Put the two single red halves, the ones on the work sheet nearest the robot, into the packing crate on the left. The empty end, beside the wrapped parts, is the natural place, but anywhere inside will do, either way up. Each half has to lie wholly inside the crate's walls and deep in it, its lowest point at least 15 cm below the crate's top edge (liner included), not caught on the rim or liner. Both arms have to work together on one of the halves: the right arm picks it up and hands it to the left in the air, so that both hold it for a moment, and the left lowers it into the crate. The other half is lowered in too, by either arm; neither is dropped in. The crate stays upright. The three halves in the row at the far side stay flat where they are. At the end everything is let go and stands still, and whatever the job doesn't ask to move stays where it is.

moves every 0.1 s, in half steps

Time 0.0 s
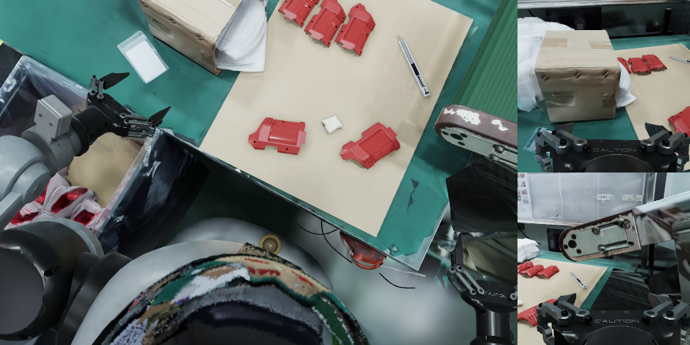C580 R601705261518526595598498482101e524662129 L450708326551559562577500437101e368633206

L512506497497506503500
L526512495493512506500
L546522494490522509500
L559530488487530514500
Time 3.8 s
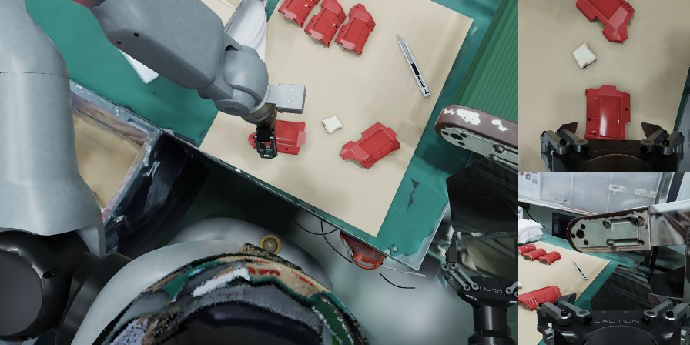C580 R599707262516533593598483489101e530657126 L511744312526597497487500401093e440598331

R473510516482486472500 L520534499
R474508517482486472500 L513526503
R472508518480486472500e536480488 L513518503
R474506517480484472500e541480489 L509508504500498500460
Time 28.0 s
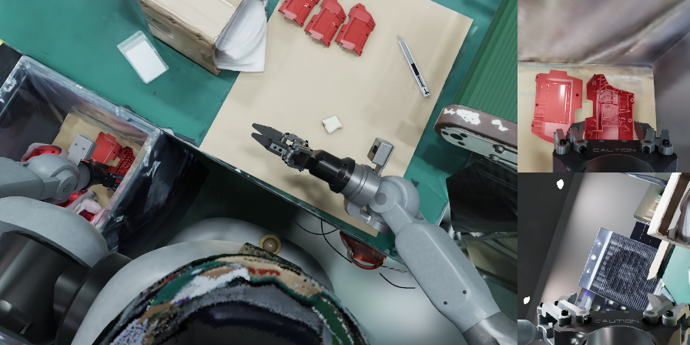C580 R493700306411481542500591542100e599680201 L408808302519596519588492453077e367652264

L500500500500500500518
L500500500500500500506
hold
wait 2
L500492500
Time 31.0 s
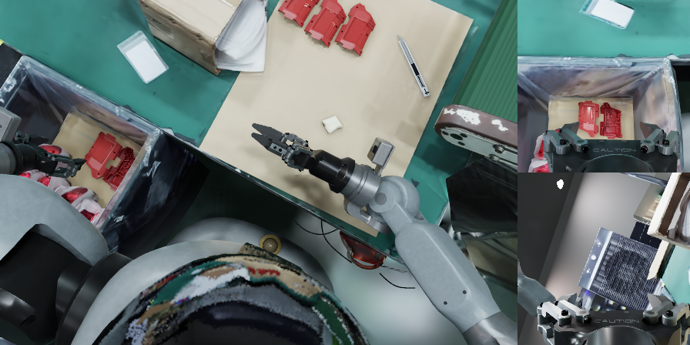C580 R493700306411481542500591542100e599680201 L403732301516594531588501453088e392573299

hold
hold
hold
hold
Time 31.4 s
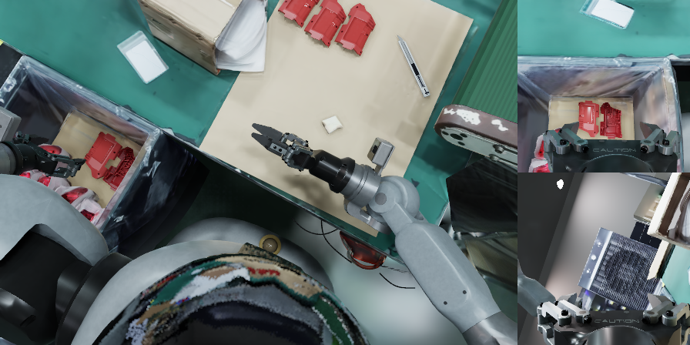C580 R493700306411481542500591542100e599680201 L403732301516594531588501453088e392573299

hold
hold
hold
hold
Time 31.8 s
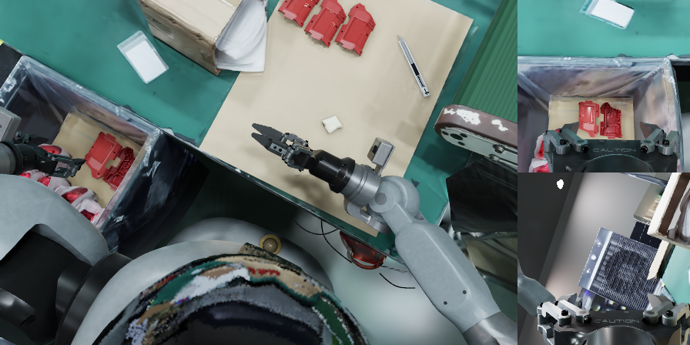C580 R493700306411481542500591542100e599680201 L403732301515594531588501453088e392573299

done
